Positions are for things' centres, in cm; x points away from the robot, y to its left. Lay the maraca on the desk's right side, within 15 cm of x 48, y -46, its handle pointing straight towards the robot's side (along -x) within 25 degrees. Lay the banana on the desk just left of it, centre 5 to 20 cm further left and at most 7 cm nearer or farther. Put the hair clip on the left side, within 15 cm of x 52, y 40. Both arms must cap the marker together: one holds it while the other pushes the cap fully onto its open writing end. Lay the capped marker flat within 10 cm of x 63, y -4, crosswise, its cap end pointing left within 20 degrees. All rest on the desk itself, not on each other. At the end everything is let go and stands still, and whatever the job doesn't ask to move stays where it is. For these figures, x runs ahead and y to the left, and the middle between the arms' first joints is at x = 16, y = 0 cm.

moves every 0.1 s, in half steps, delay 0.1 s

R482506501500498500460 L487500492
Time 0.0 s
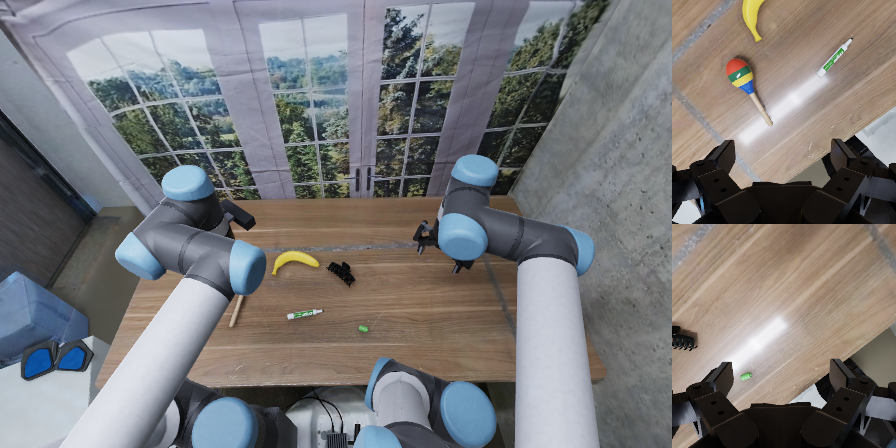C550 R565668354501600496578497437085 L437665349499600501579502439085

R463514502500496500460 L476500484
R420530503500492500460 L445500464
R390542504500490500475 L423502449
R359552505500486500489 L396504430
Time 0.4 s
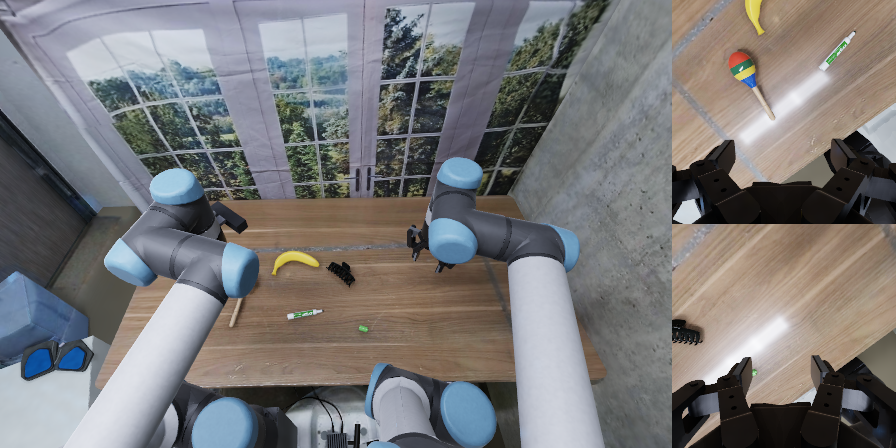C550 R556671354501600497580497440048 L431665345499600502579502439085

R353556506500486500500 L387504424
R349558505500484502500 L389504427
R349560503500486502500 L400504432
R349558503500484502500 L429504450
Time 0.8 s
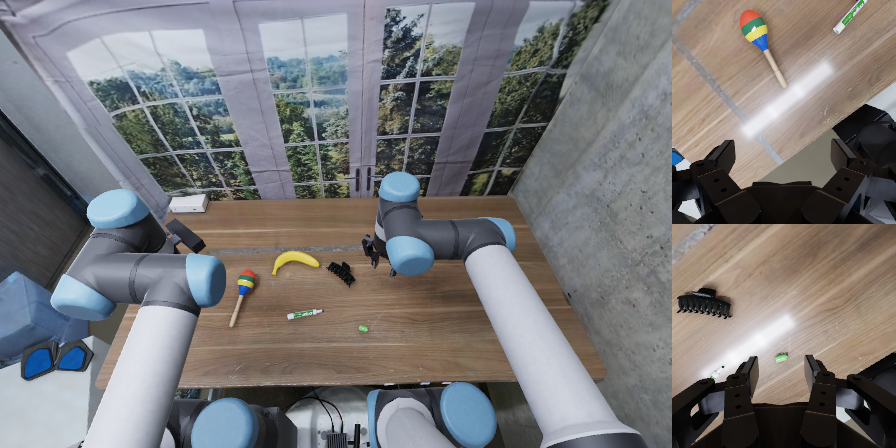C550 R530680356501600498585498447042 L411665333499600502579502439085

R347560503500486500500 L451504463
R349558505500484500500 L479504482
R349558505500486500500 L491504490
R351556505500486500500 L501504496
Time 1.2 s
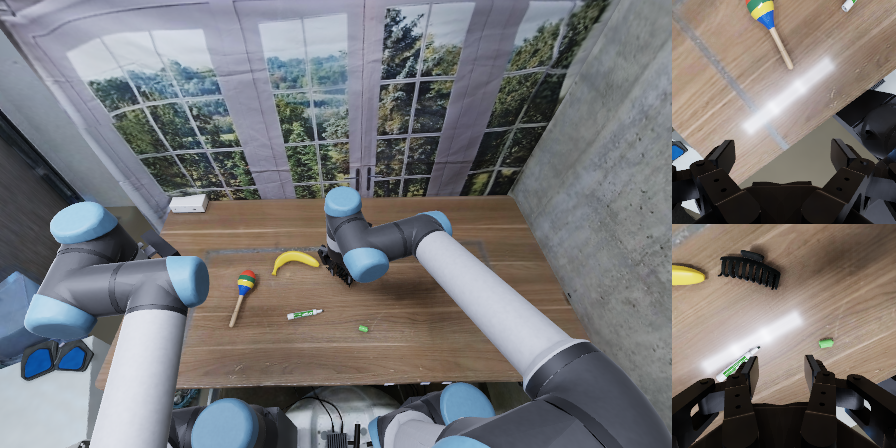C550 R502690357501600499590499456042 L403665327498600502579502439085

R349556503500486500500 L501504496
R349556503500484500500 L501504496
R351556505500484500500 L501504496
R351556505500486500500
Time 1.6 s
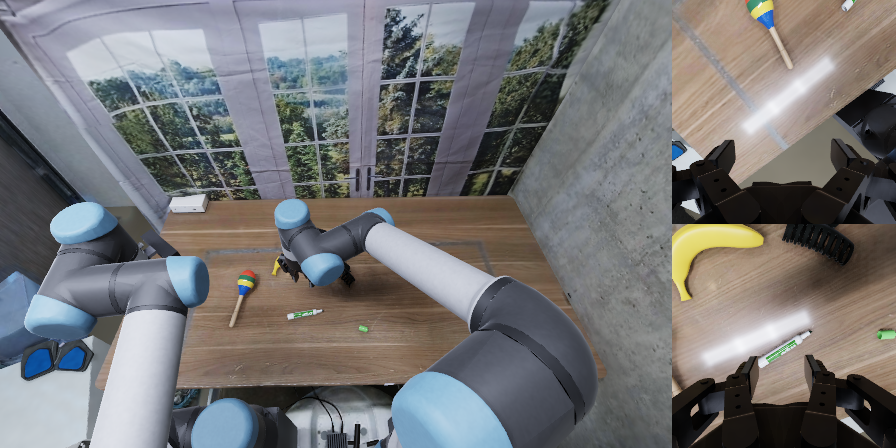C550 R474700358500600499594499465042 L403665327499600502579502439085

R351556505500486500500
R349558505500486500500
R351558505500484500500
R357556504500486500500
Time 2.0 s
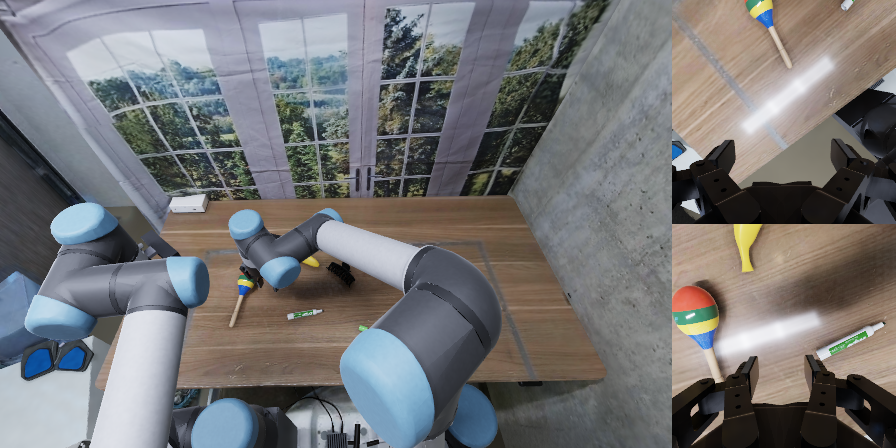C550 R447710360500600500596500473042 L403665327499600501579502439085

R366552504500486500500
R400540502500490500500
R431530501500492500500
R472516497
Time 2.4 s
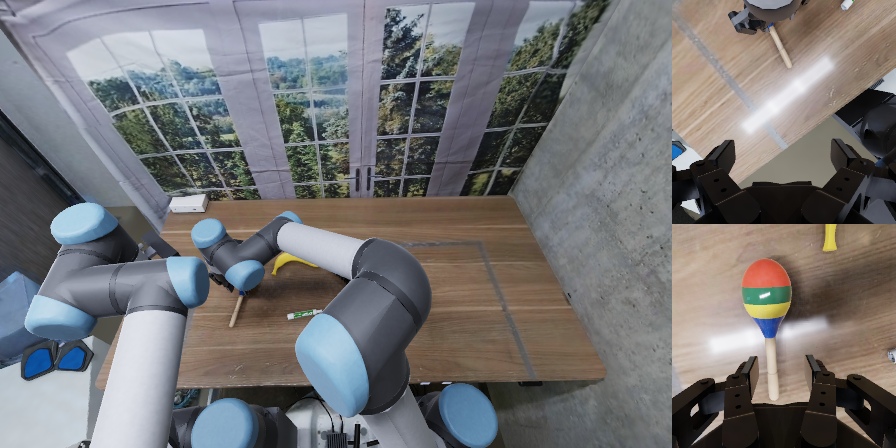C550 R424718361500600500598501481042 L403665327499600501579502439085

R488510498
R501504496
R500504498
R500504498
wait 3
R502514498
R502526498
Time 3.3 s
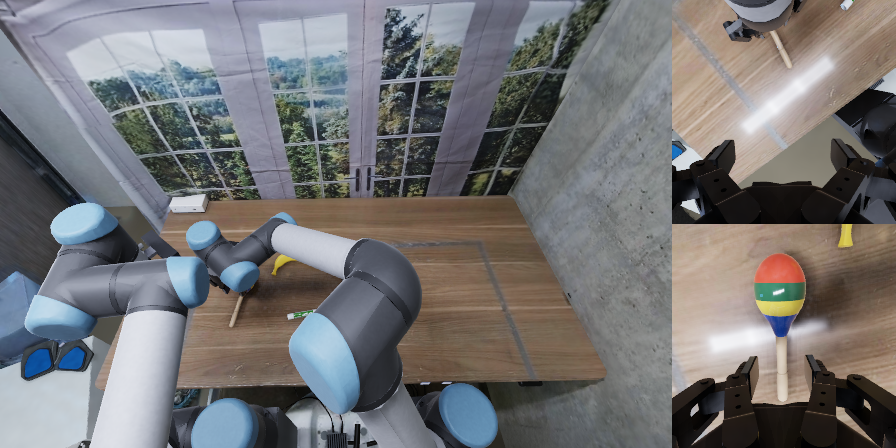C550 R422719361500600500598500482042 L403665327499600501579502439085

R502554500
R502572500498498498500
R502572500
R502558500
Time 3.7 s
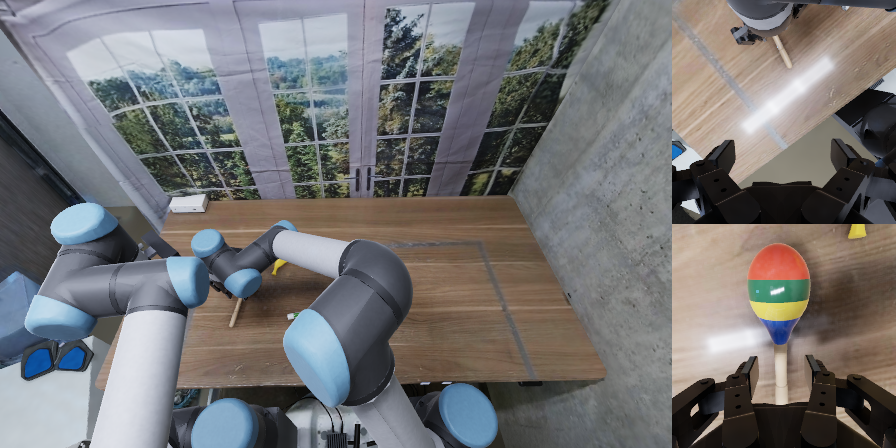C550 R422729361500600500598500483042 L403665327499600501579502439085

R502540500
R502530500
R502514500
R502506500
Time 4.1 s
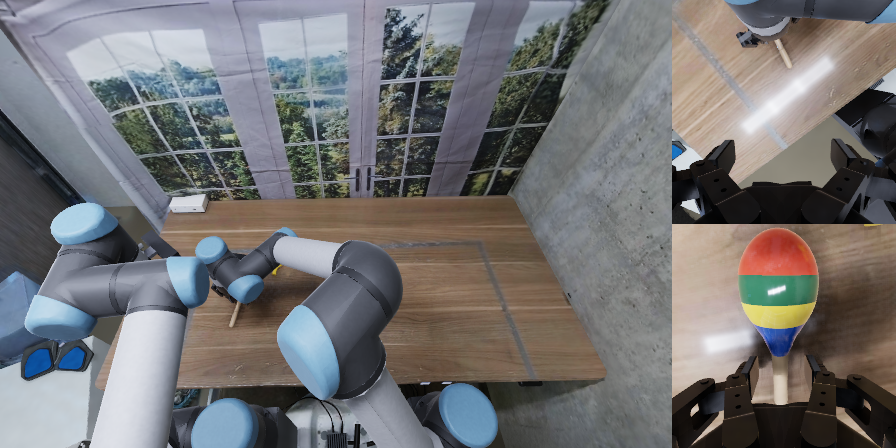C550 R422736361501600500599499483042 L403665327499600501579502439085

hold
hold
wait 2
R500500500500498500460
R500498500500498500460
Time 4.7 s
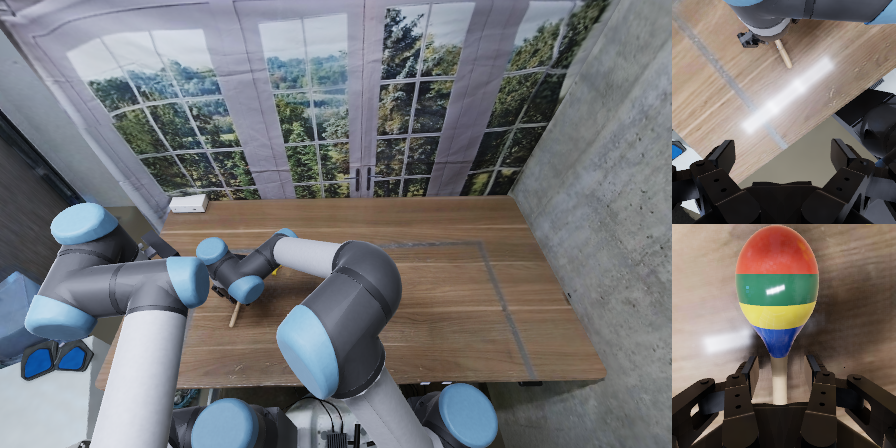C550 R422736361501600499599499483041 L403665327499600501579502439085

R500496500500500500460
R500496500500500500476
R500494502500500502486
R500490502500500502486
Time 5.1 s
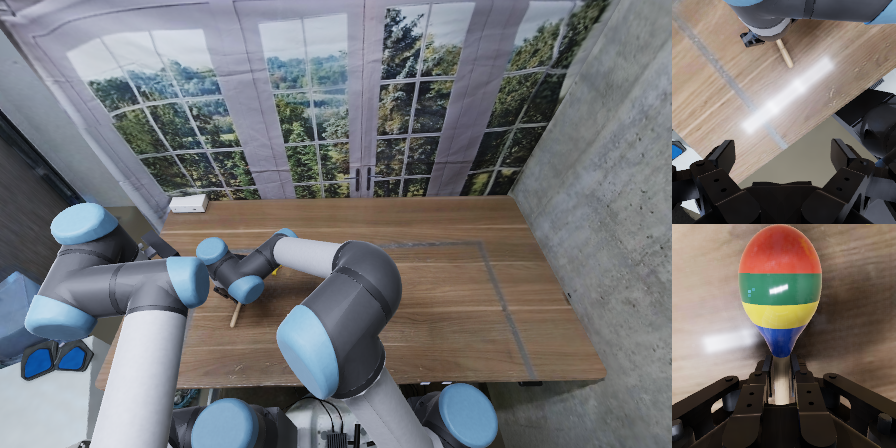C550 R422736361501600499599499484014 L403665327499600501579502439085

R500472500502500500486
R500454500
R526420500
R553398501500498502490
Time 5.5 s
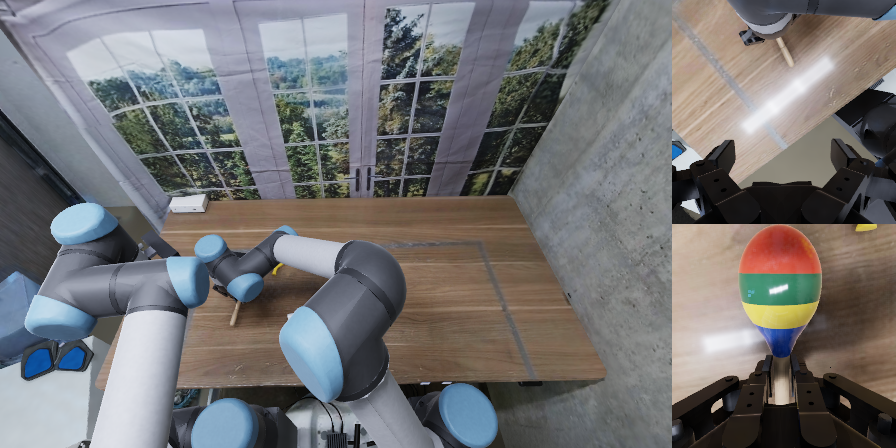C550 R423732361501600500599499484014 L403665327499600501579502439085

R600406498
R628430499500494502490
R650460499
R654474500502494500490
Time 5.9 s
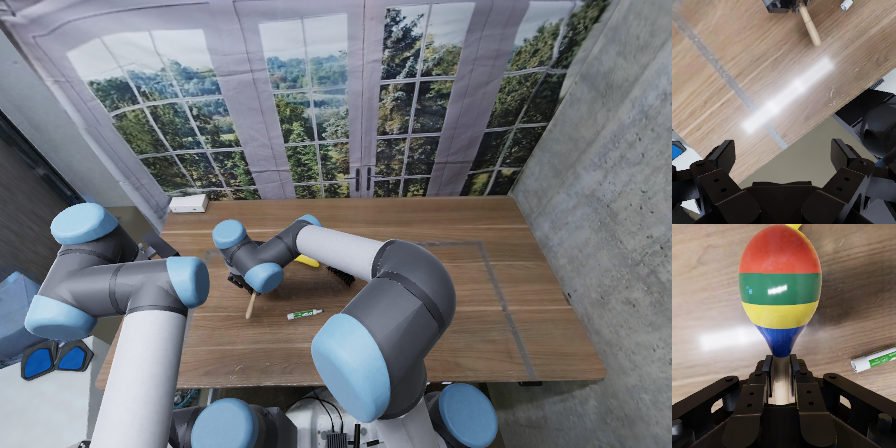C550 R442718361501600499599499486014 L403665327499600501579502439085

R656488500502494500490
R656490500502494502490
R656494500500494502490
R654494500
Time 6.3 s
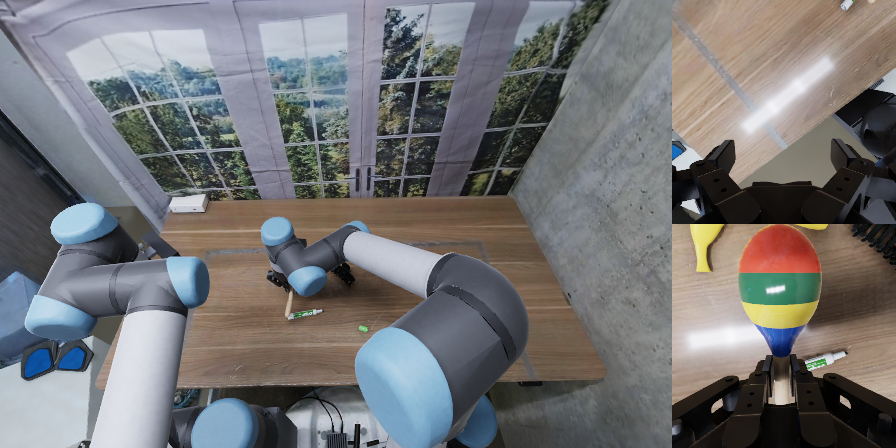C550 R471716360501600500599499489014 L403665327499600501579502439085

R654496500500494500490 L511506508500494500472
R654494500 L524514516500488500472
R656496500502494500490 L551530535500476500473
R656496500502494500490 L571540548500466500487
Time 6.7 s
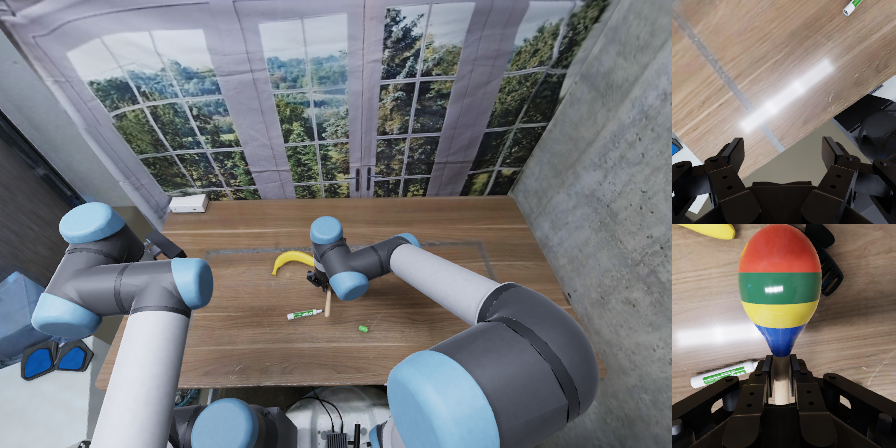C550 R500716360501600499600499492014 L406667328499600501582502443063

R656496500502494500490 L591550562500456500500
R656496500500494500490 L596554567500454500500
R658496498 L602558570500452500500
R658498498500494500490 L602558570500452500500
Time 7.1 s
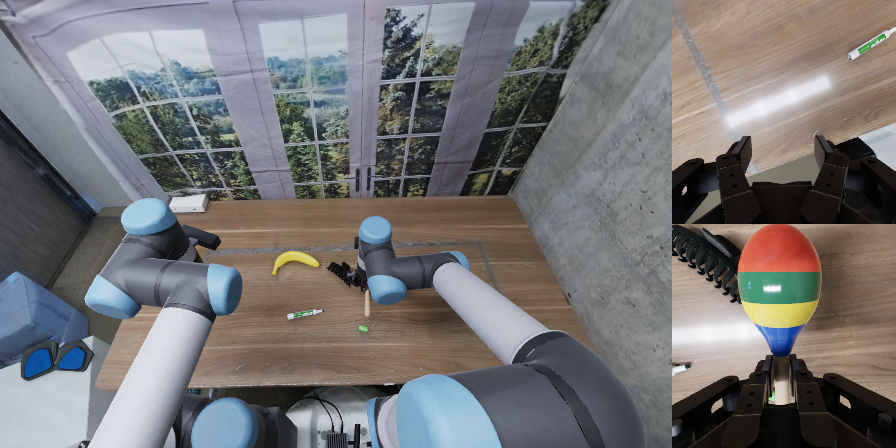C550 R528715360501600500600499496014 L421676339499600501594502467057

R657498498 L604558568498452500500
R657498498502494500490 L602560568498452500500
R657498498500494500490 L602560568500452500500
R657498496500494500490 L602560568500452500500
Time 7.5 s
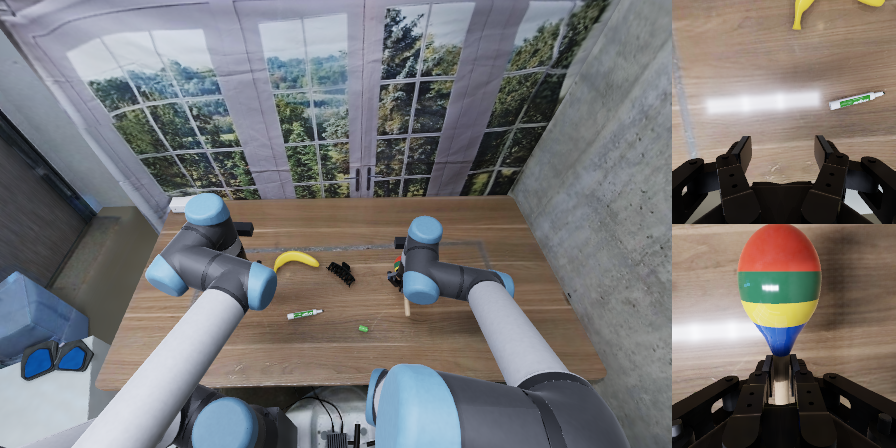C550 R557715359501600500600499499014 L440686352499600500600501498057

R657500498500494500490 L604558568500452500500
R657500496 L604558568500452500500
R657510498500494500490 L604558570500452498500
R656520500500494500490 L604558570500452498500
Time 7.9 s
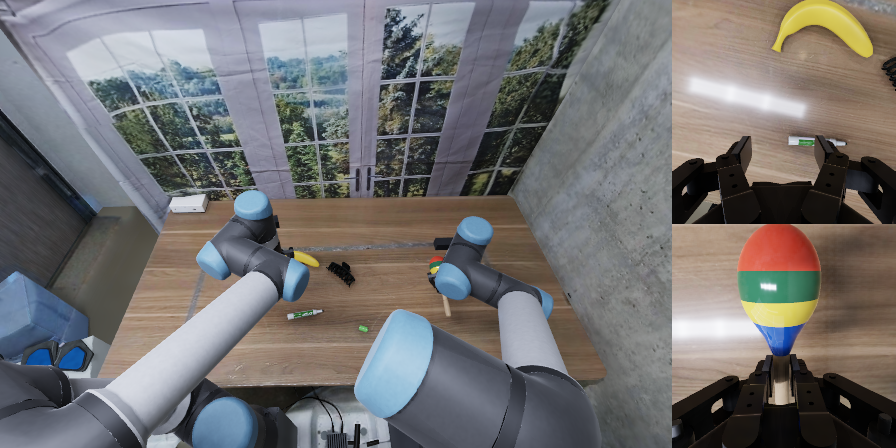C550 R586716359500600500600500502014 L458697364499600500596501529057

R642548501500494500490 L604556570500450498500
R628570501502496500490 L606556569500452500500
R581578501 L606556570500452500500
R542572501 L606558570500452500500
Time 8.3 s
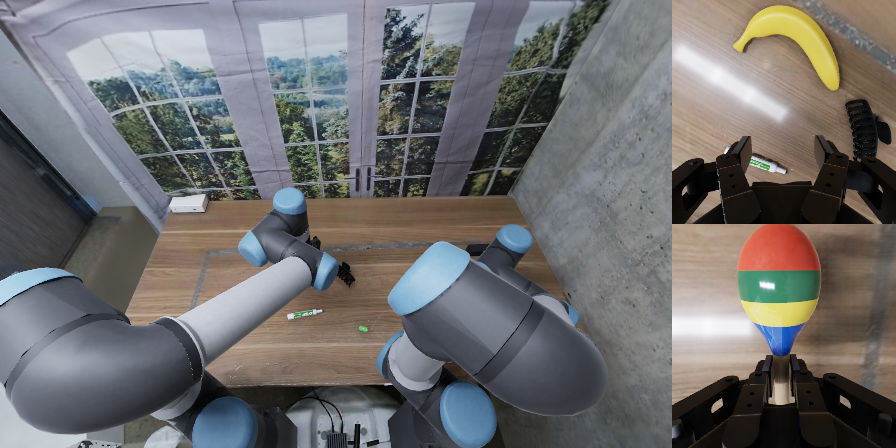C550 R611725358500600500600500505014 L477708376500600499582501558057

R508552501 L601554566502454500500
R504538501 L595550561500458500500
R500518500500498500528 L570536544500470500500
R500510500500498500528 L549526533500478500500
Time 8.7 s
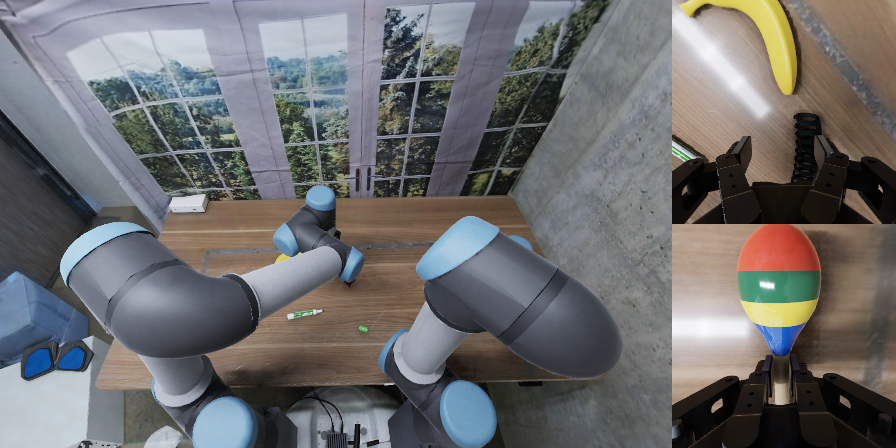C550 R614734359500600500600500505014 L494717388500600499562501578057

R500502500500500500528 L524512514502490500500
R500502500500500500517 L515506507
R500500500500500502506 L506502501
L506500501
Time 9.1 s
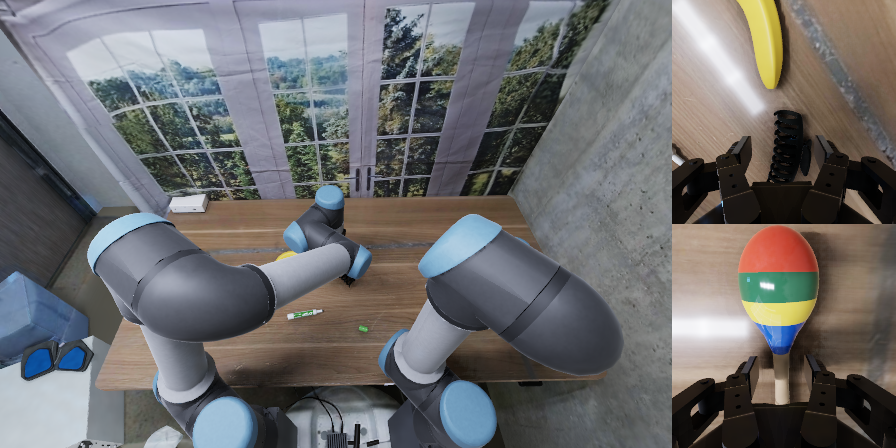C550 R614735358500600500600500506042 L498719390499600500556500583057

L504500501
L504500501
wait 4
L501514504500502500500
L501526506500504500500
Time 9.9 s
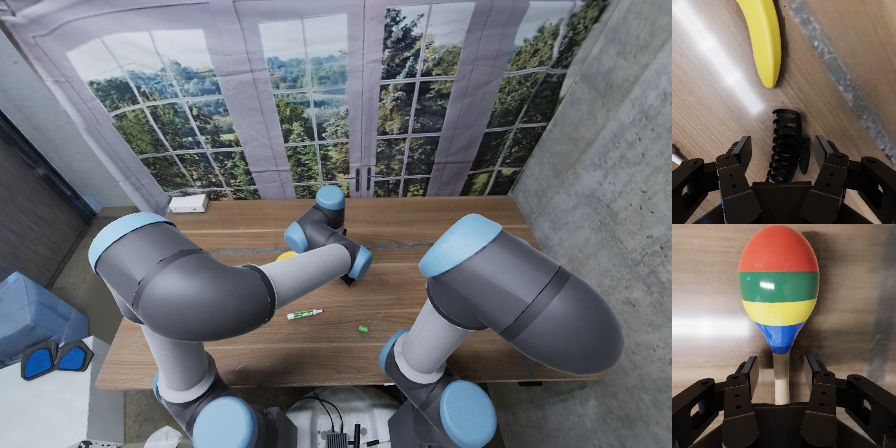C550 R614735358500600500600500506042 L498720391500600500557500583057

L499554506500506500500
L495572503
L496572501
L496558499
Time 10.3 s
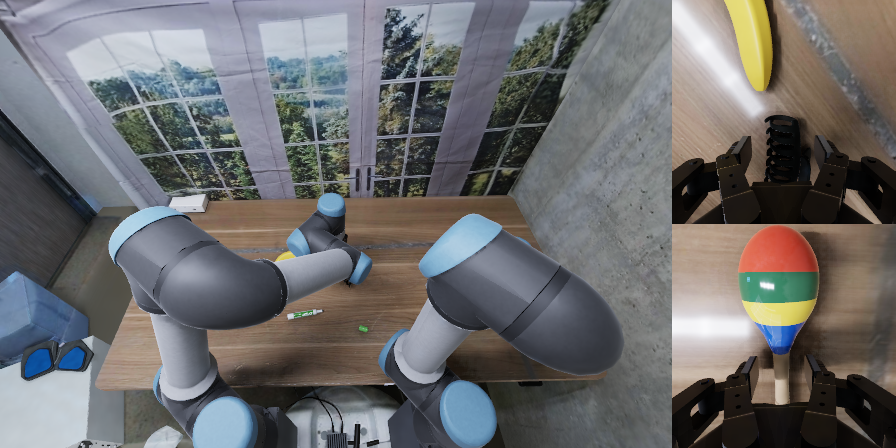C550 R614735358500600500600500506042 L499729392500600500559500581057

L494540499
L494530499
L494514499
L494508497
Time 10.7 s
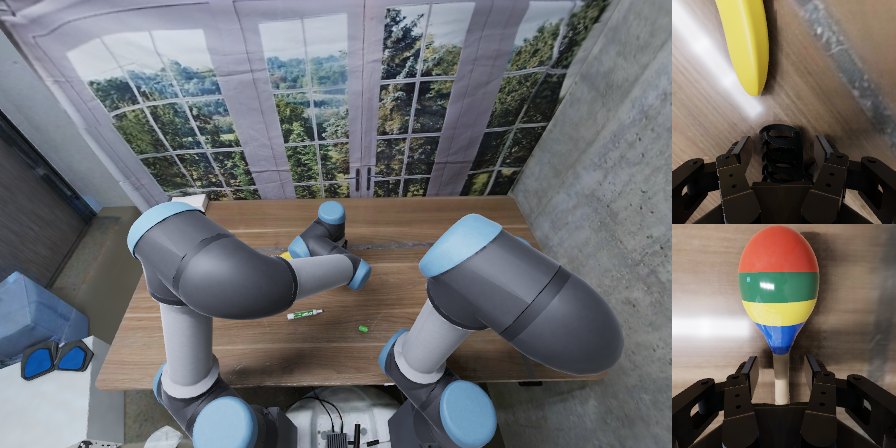C550 R614735358500600500600500506042 L499736392500600500559500581057

L494504497
L496502499
L496502499
L496502499
L496502499
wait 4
L500500500498500500460
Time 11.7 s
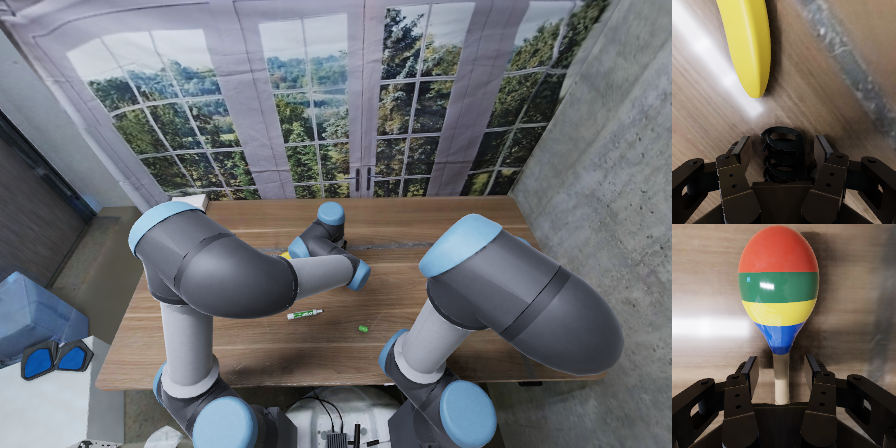C550 R614735358500600500600500506042 L498736392500600500559500581057

L500498500498500500460
R500482500 L500496500500500500460
R498462502 L500496500500500498460
R472428510500492498500 L502494500500500498466
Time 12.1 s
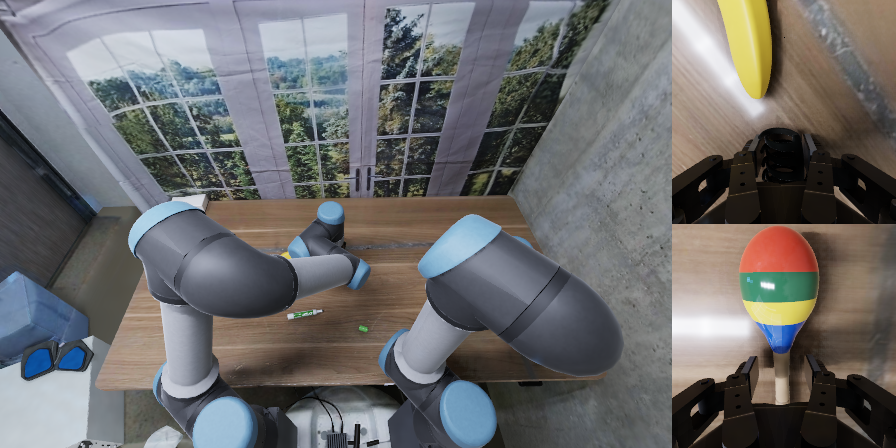C550 R614733358499600500600501506042 L498736392500600500559501581035

R446408517500484498500 L502490500500500498466
R404418530500472498500 L502472500502500500466
R380442537500466500500 L502456500
R361474542500460500516 L473428491
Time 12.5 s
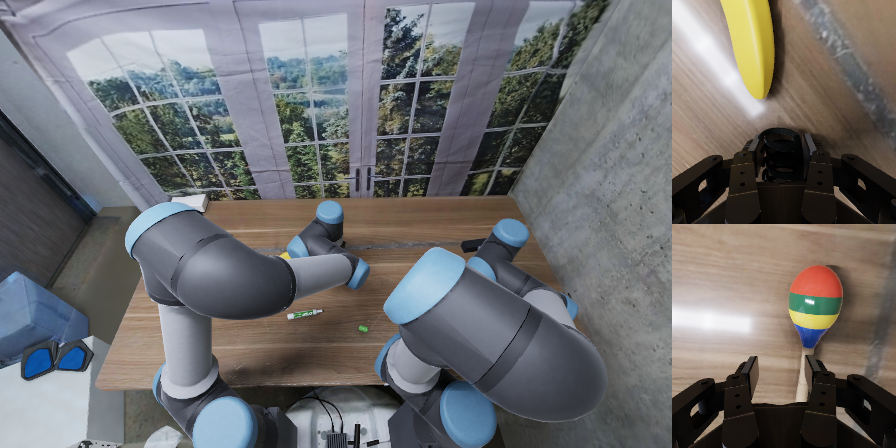C550 R603720362500600500599500517042 L498734391500600500559501581035

R361484542500460500516 L444410484
R359496543500458498514 L399418471
R357498543502458498500 L374440465
R357502543502460500500 L355468457
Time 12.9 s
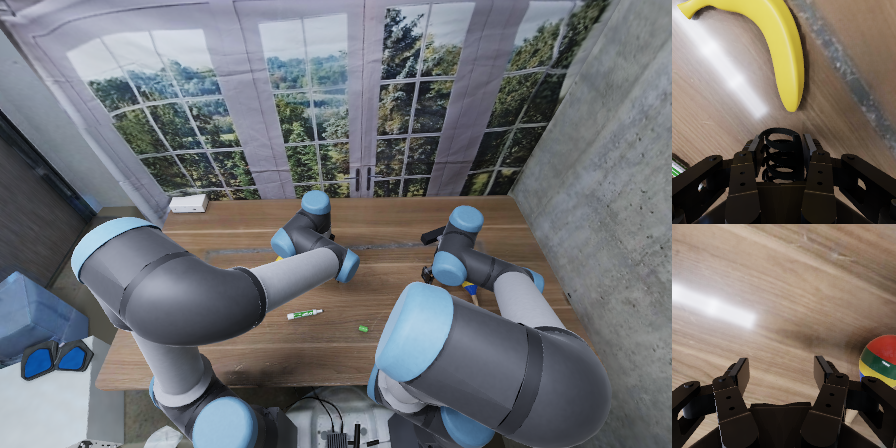C550 R577717370500600500591500542058 L485722388500600500559500581035

R359504543500460500500 L353478457
R359504543500460500500 L351490457
R357504541500458500500 L351494457
R357502541500460500500 L351496457
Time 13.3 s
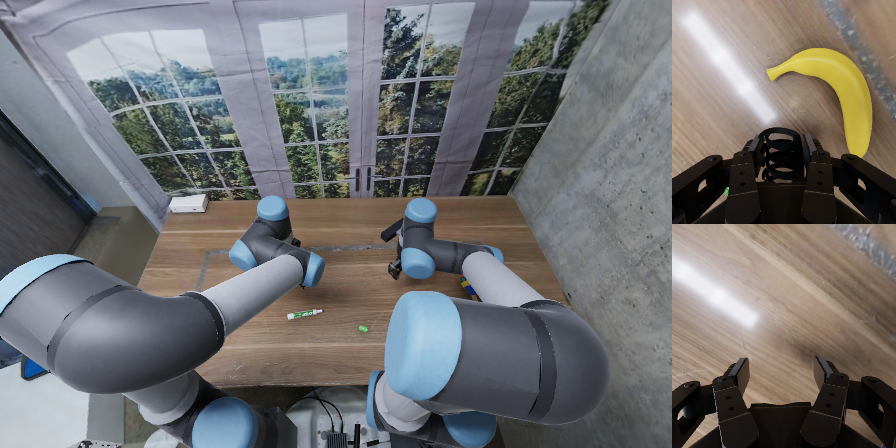C550 R551718378500600500577500564058 L458719380500600500559500581035

R357502543500460500500 L353496457
R357502543500460500500 L353496459
R357504541500458500500 L353496459
R357504541500458500500 L353504457
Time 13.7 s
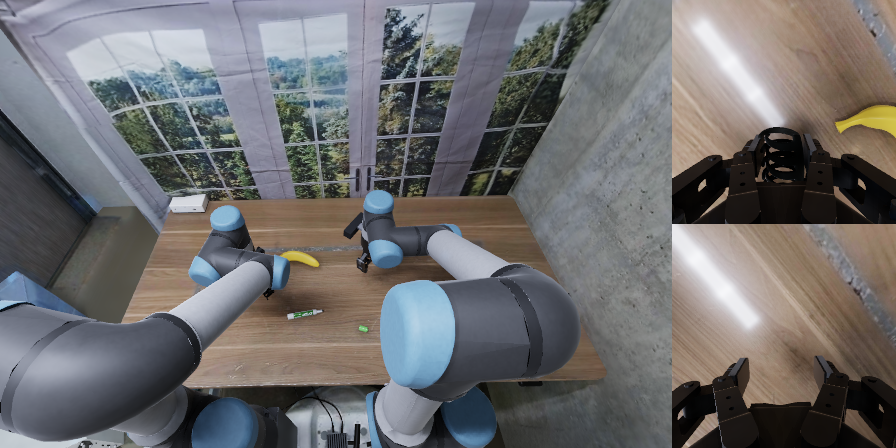C550 R525718386500600500558500581058 L430719372500600500559500581034

R358504539500458500500 L353512457
R357504541500458500500 L363536459
R358506539500458498500 L372556462
R357506541500460498500 L419568476
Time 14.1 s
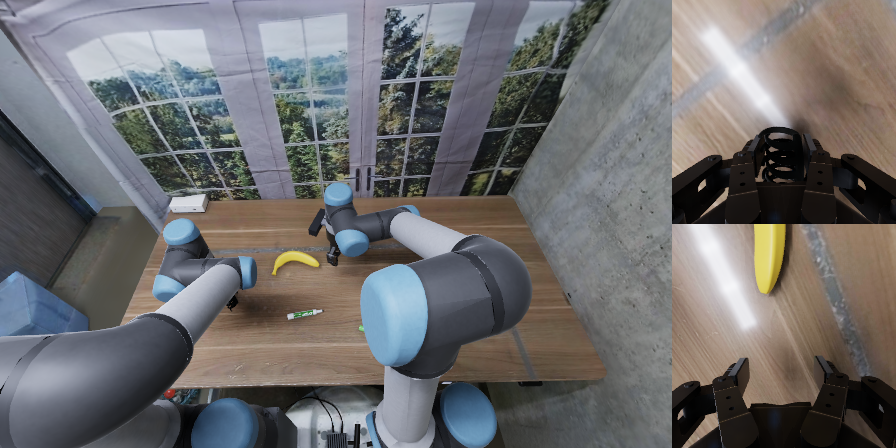C550 R500719393500600500535500594058 L404723364500600500559500581034

R358504539500460500500 L457566489
R364504538500462500500 L492550499
R373504533500462500500 L496536497
R405504525500472500500 L502516500498500500523
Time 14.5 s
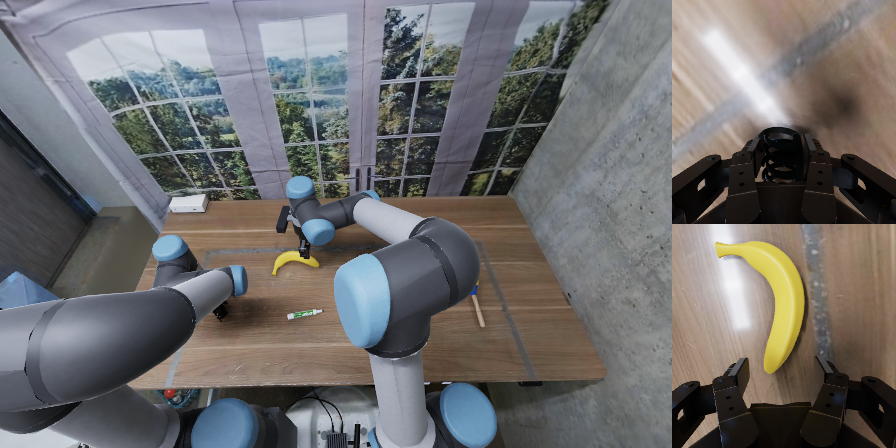C550 R474719401500600500510500599058 L396734362500600500559500581034

R432504517500480500500 L502510500498500500523
R468502507500490500500 L502502502500500500523
R486502502 L500500502502502500517
R499502496 L502498500500502500505
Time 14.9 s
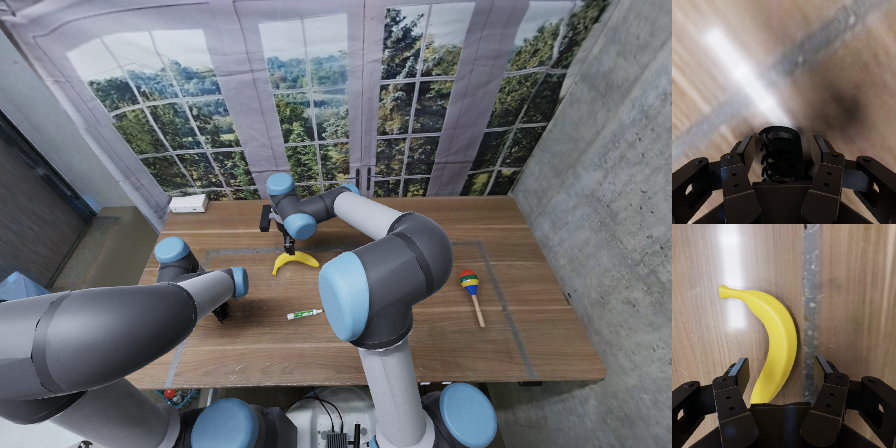C550 R463720404500600500499500600058 L396736362500600500559501581054

hold
hold
L499498504
hold
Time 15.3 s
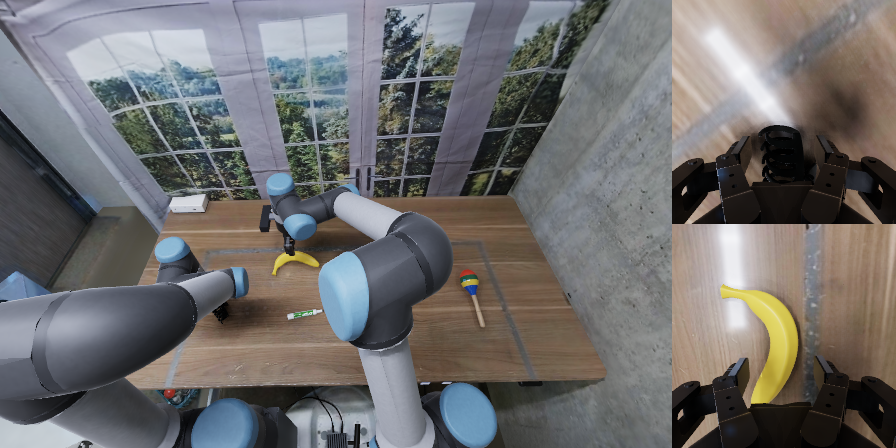C550 R463720404500600500498500600058 L396736361500600499559501581057

hold
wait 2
R500512502500502500500
R501524504500504500500
R501552506500506500500
